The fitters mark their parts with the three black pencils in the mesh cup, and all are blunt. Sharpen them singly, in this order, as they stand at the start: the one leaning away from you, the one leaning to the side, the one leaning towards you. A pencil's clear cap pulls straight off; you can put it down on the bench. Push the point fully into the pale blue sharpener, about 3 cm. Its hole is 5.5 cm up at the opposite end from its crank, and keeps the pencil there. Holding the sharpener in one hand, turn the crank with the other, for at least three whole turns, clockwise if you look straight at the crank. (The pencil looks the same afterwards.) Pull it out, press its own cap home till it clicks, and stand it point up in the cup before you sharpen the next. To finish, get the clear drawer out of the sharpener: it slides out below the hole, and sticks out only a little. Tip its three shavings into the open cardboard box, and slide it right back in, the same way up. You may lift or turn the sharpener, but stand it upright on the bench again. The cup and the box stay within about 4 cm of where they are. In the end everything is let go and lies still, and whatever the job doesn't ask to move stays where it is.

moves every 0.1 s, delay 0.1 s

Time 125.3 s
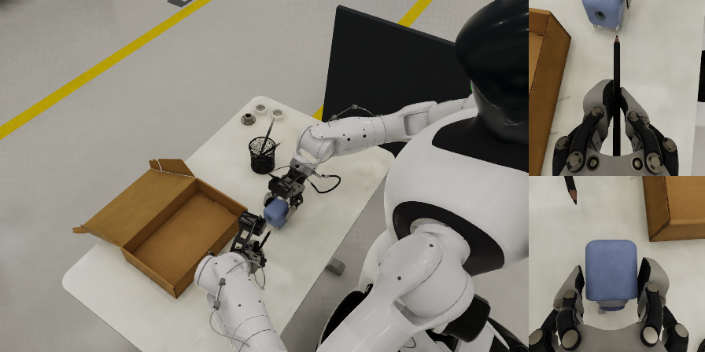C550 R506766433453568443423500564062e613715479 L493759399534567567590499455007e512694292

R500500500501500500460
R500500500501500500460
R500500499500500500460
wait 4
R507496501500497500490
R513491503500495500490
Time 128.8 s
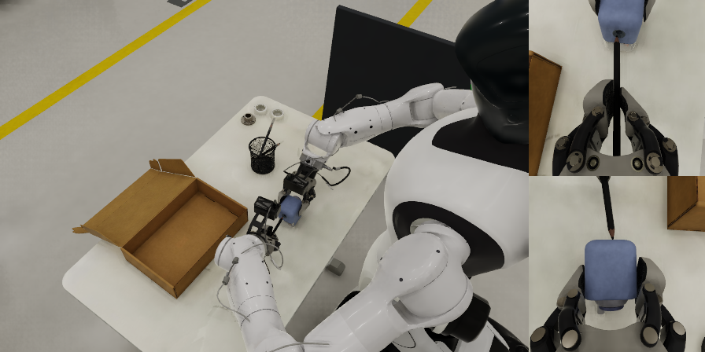C550 R517766436460568438416500554062e617706489 L503763415533567567590499456007e507695302

L505499505
L505500505
L505500505
L504501504
L503501503e497496503
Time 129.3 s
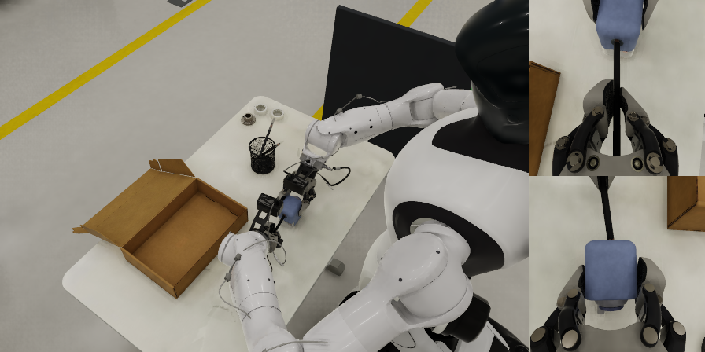C550 R517766436460568438416500554062e617706489 L504763417533567567590499456007e507696303

L503501502e496496503
L502501502
L502501502
L501501504
L501502505
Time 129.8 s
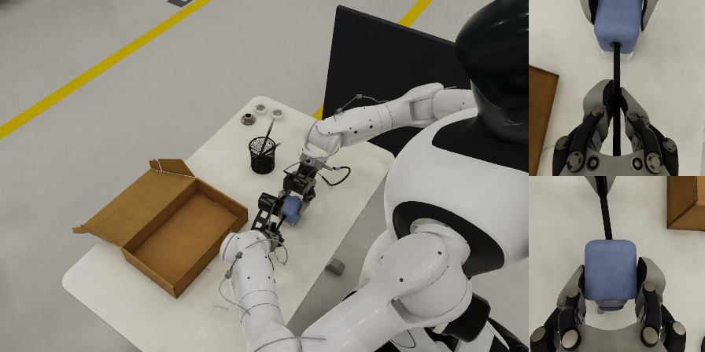C550 R517766436460568438416500554062e617706489 L505764418534567567590499456007e506695304

L500501504
hold
hold
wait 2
L500501502
L501501503
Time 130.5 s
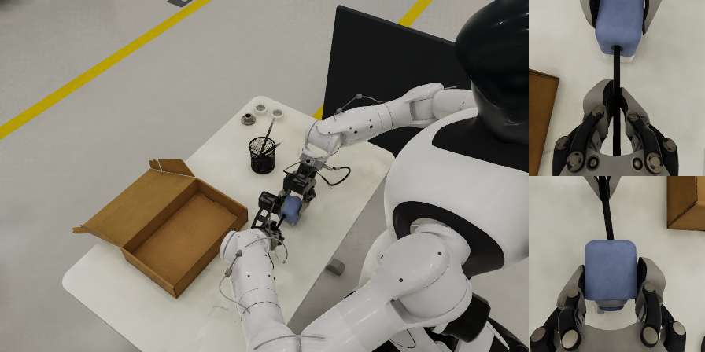C550 R517766436460568438416500554062e617706489 L505764419534567567590499455007e506696305

L502500504
L503500505
L503500506503503499495
L502501506505505498495
L502502506505505497495
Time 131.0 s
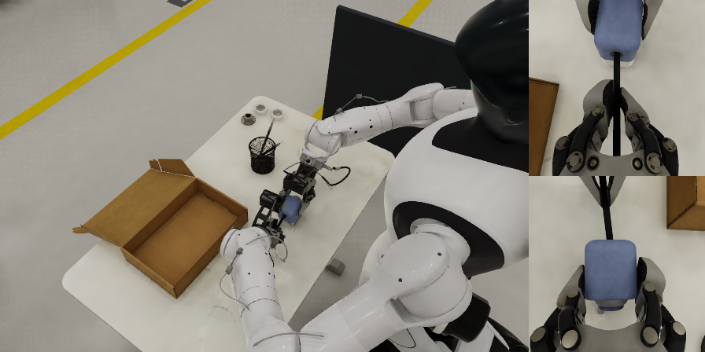C550 R517766436460568438416500554062e617706489 L506764421537564567588500452007e506697307

L504502508505505497495
L502501505503503498494
L501500502e496496504
Le496495502
hold
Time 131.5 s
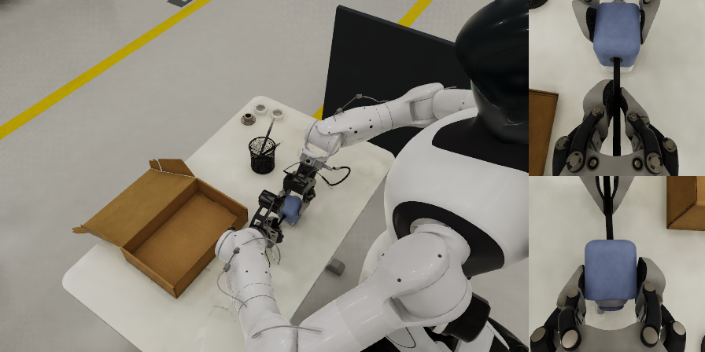C550 R517766436460568438416500554062e617706489 L506765423541560568586500448007e505698310

hold
hold
R500500500500500500523 L501499500500500499540
R500500500500500500523 L501499500500500500540
R500499500500500500521 L500500500500500500540
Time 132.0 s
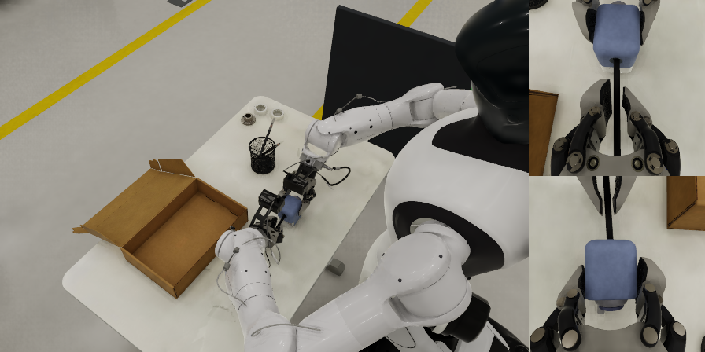C550 R517766436460568439416500554079e617706489 L507765423542560568586499448033e505697310

R499498499500500501506 L500501500500501500540
R499498499 L500501500500501500538
R499497499 L500501500500500501525
R499497498 L500500499500500501510
R499497498
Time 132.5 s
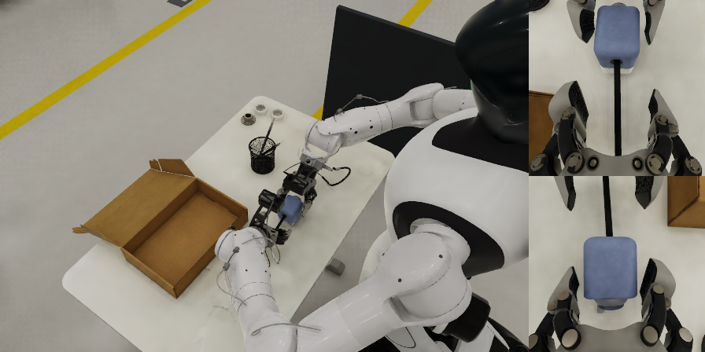C550 R517767437460569439416499554084e617706489 L507764423542560569586500448084e505697311

R499497498
R499497498
R499497498
R505487508 L505503509496501502500
R512477517 L509506518493502503500
R510477518 L510501521496503502500
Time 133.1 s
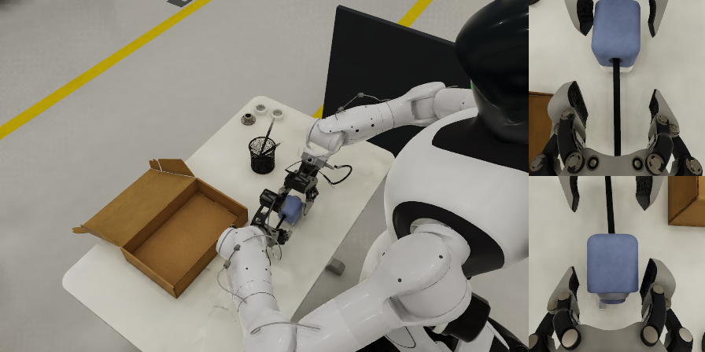C550 R520762441460568439416500554084e621704491 L509766427542565564584499446084e504698314

R511482519494499505500 L508502519498501502500
R516486523489499507500 L510504521498500502500
R511495521494502504500e516489509 L510502515
R509501518493502505500e512491506 L507501512
R512501516487500508500 L506502514e498499513
